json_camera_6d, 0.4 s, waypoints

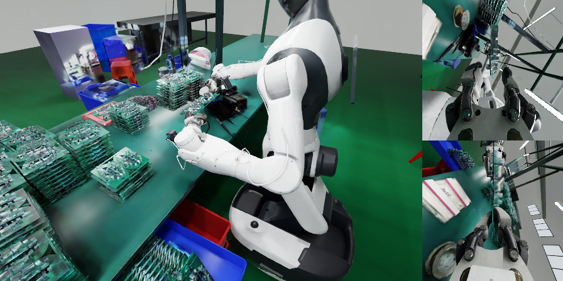R -38 -245 1067, -39 67 -63, -49 -73 -48, 4. L -80 -114 903, -4 -53 85, -48 -73 -48, 40. Camera 703, 0 -79 -62
{"right": {"position": [-0.038, -0.245, 1.067], "rotation": [0.781, -0.115, -0.614, -0.485, -0.731, -0.481], "gripper": 0.004}, "left": {"position": [-0.080, -0.114, 0.903], "rotation": [-0.877, 0.427, 0.222, -0.479, -0.735, -0.480], "gripper": 0.040}}

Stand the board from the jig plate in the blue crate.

{"right": {"position": [-0.037, -0.245, 1.067], "rotation": [0.781, -0.114, -0.613, -0.484, -0.731, -0.481], "gripper": 0.000}, "left": {"position": [-0.080, -0.120, 0.912], "rotation": [-0.876, 0.428, 0.224, -0.481, -0.733, -0.480], "gripper": 0.035}}
